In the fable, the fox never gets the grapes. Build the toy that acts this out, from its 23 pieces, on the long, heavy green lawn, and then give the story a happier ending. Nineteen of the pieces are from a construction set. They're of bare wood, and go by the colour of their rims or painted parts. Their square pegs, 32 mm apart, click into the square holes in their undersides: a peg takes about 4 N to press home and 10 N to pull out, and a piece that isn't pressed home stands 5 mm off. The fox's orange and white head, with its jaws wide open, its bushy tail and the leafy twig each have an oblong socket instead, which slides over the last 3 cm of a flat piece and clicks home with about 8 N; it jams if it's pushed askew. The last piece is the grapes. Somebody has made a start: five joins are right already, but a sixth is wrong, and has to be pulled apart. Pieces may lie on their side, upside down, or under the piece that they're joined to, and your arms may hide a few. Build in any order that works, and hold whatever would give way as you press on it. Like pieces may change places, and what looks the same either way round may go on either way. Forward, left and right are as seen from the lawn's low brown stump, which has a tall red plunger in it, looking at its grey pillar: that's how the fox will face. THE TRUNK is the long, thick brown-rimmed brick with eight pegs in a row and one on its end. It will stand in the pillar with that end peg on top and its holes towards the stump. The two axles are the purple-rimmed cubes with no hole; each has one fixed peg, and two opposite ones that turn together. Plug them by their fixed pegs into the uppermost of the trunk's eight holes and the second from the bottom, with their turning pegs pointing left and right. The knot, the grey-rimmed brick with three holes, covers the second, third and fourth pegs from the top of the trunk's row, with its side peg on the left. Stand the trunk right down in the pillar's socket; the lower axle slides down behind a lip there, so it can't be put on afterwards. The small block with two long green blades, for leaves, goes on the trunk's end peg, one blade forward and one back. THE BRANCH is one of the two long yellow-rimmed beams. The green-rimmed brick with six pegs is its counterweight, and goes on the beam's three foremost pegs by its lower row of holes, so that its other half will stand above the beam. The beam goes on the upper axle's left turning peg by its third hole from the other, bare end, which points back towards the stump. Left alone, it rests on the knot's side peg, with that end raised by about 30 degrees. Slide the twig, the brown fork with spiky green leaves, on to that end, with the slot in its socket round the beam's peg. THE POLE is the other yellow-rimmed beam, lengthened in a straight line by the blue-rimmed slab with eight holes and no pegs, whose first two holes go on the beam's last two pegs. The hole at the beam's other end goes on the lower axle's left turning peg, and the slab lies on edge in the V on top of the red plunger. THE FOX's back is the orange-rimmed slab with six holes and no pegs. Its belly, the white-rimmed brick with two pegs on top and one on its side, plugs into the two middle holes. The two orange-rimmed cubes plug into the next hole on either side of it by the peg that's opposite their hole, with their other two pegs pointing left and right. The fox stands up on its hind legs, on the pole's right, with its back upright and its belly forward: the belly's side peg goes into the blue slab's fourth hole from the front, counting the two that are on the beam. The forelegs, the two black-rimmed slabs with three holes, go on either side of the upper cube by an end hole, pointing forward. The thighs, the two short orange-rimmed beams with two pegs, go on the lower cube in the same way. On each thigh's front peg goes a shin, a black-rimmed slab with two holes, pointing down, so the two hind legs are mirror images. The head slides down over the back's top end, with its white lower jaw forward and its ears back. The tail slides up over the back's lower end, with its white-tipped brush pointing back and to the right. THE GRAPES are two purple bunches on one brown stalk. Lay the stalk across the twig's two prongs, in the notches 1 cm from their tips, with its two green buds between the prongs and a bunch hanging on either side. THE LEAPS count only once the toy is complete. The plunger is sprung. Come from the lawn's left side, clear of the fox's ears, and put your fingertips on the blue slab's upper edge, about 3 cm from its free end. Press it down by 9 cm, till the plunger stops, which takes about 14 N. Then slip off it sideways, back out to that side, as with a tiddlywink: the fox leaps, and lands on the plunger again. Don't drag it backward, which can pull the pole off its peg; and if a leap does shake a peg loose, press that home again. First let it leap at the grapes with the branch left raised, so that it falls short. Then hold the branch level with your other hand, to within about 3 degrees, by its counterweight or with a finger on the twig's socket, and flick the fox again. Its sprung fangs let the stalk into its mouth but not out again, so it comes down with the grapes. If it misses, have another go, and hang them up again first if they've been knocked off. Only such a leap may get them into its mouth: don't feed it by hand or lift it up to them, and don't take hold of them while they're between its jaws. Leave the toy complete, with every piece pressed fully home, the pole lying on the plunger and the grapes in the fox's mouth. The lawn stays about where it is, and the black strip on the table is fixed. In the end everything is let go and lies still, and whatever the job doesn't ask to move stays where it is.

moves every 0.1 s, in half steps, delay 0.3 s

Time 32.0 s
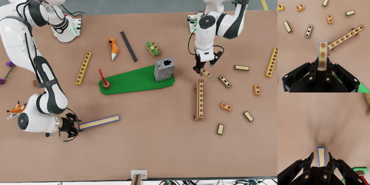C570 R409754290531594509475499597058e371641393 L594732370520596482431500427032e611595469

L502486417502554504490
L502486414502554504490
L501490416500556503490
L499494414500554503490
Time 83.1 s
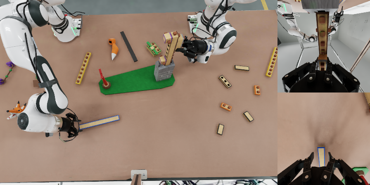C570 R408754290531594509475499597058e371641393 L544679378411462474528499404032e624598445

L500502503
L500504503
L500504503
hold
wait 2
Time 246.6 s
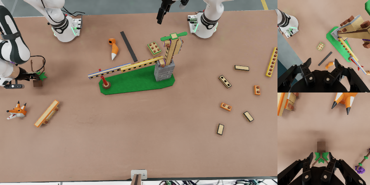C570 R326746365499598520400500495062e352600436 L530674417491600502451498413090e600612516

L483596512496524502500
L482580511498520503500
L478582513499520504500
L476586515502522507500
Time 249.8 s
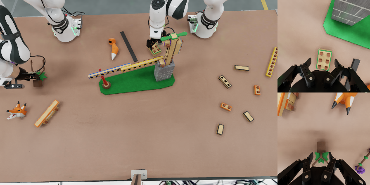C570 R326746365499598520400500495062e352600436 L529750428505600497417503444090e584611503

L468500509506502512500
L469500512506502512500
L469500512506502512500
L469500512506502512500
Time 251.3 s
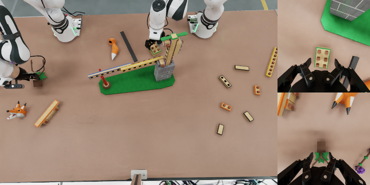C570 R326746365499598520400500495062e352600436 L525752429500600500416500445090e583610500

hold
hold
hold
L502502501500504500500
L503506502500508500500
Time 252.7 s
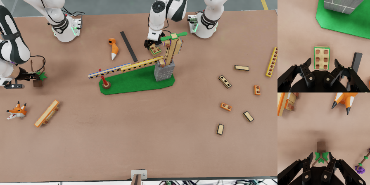C570 R326746365499598520400500495062e352600436 L525756430499600500411499455090e581611498

L508520499
L507520498
L507516498
L506512495
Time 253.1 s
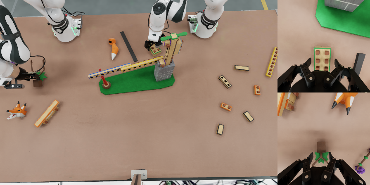C570 R326746365499598520400500495062e352600436 L525758430498600501411499455090e580611497

L505508494
L505504494
L505504494
L505504494
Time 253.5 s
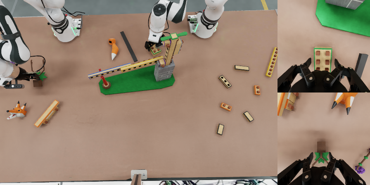C570 R326746365499598520400500495062e352600436 L526760431498600501411499455090e579612497

L505504494
L505504494
L505504494
L505504494
L505504494
L505504494
L504504495
L502502497
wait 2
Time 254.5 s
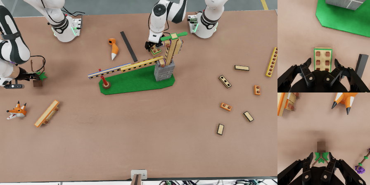C570 R326746365499598520400500495062e352600436 L526761430498600501411499455090e578612497

L496498502
L495498504
L495498504
L494498505
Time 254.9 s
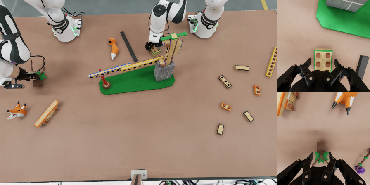C570 R326746365499598520400500495062e352600436 L527761430499600500411499455090e578613498

L492498507
L492498507
L494498505
L495498504
L496498505
L496498505
L496498505
L496498505
L496498505
L496498505
L496498505
L499498504
hold
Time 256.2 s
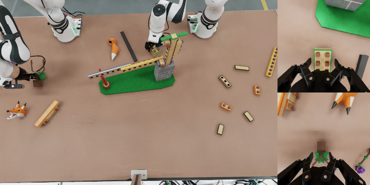C570 R326746365499598520400500495062e352600436 L526761430499600500411499455090e578613498

hold
hold
hold
L502498501501498498460
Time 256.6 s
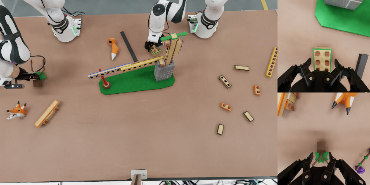C570 R326746365499598520400500495062e352600436 L525761430499600500410499456090e578613498

L502498501501498498460
L502498501501498498460
L500498500501498498460
L500498500501498498460
L500498500501500498460
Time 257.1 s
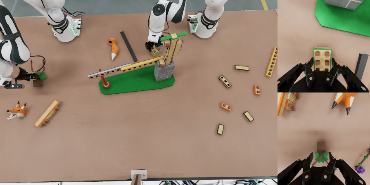C570 R326746365499598520400500495062e352600436 L526761431499600500410499456068e578613498

L501498498498500499460
hold
hold
hold
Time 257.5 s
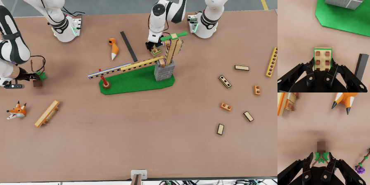C570 R326746365499598520400500495062e352600436 L526761431499600500411499455064e578613498

hold
hold
hold
hold
hold
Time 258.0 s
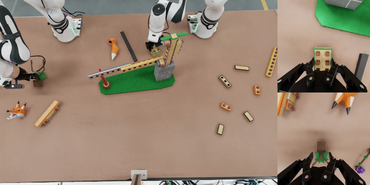C570 R326746365499598520400500495062e352600436 L525761431499600500411499455064e578613498

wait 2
L503486500
L503470500
L507456500
L513448502
L526446505504504498490
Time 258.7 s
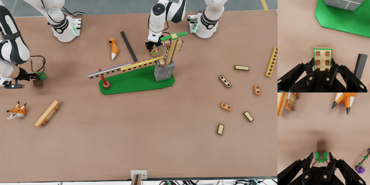C570 R326746365499598520400500495062e352600436 L525760430499600499411499455064e579613499

L536446505506504499490
L548452506507506500490
L556458505509506502490
L565464503510508500490
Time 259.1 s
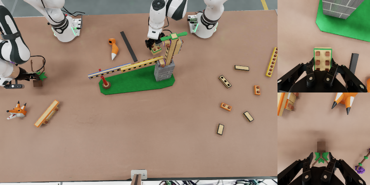C570 R326746365499598520400500495062e352600436 L525751428500600496410498456064e584611502

L569468501510510500490
L575468496508512499490
L582466491507514498490
L592458484505516496490
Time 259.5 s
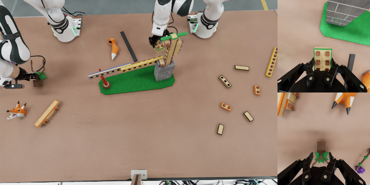C570 R326746365499598520400500495062e352600436 L531742426499600496410497456064e593607504

L601450475501518496490
L614440468499520494490
L623434465496520495490
L635430463495520494490
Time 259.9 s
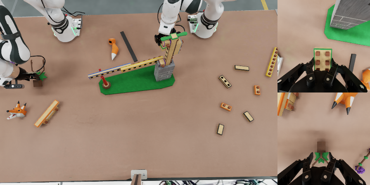C570 R326746365499598520400500495062e352600436 L539736425497600501409498459064e601605506

L642428464495520494490
L648428466495522494490
L649430467496522495490
L639448474498520496490
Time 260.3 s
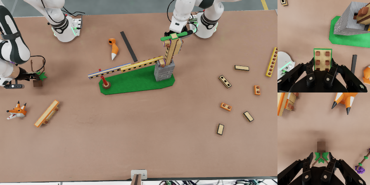C570 R326746365499598520400500495062e352600436 L555723418497600502406498466064e609609515

L627466480499518494490
L621480485499516494490
L593494489500512493490
L596502492502512494490
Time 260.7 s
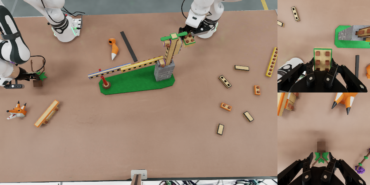C570 R326746365499598520400500495062e352600436 L573710413497600500403497475064e613615524

L602508494502514494490
L616510494502516494490
L597512497502512494490e465520514
L597512500502512494490e462522514
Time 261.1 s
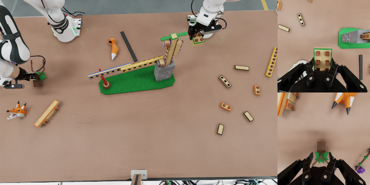C570 R326746365499598520400500495062e352600436 L584707411497600499402497480064e614618528

L604512500500514493490
L617510500500516493490
L596510502502512494490
L596512504502512494490
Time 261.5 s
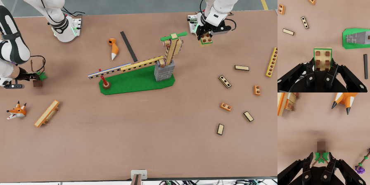C570 R326746365499598520400500495062e352600436 L596706410497600500401497485064e612620529

L601512505502514494490
L608512506502514494490
L594512505504512495490
L584512505502510494490
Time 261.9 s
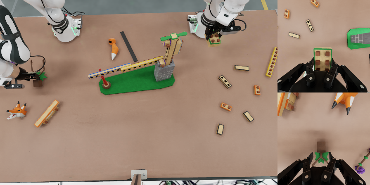C570 R326746365499598520400500495062e352600436 L608706409497600499401497490064e610621530

L575514503502510494490
L569514504502510494490
L565516503502510494490
L558516503502510494490
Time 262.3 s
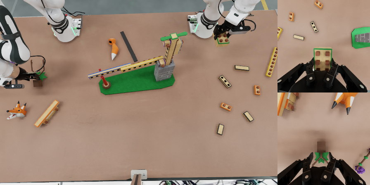C570 R326746365499598520400500495062e352600436 L619705409497600499400497494064e607621529

L552516501502508494490
L547518500502508494490
L546518499502508494490
L546518499502508494490
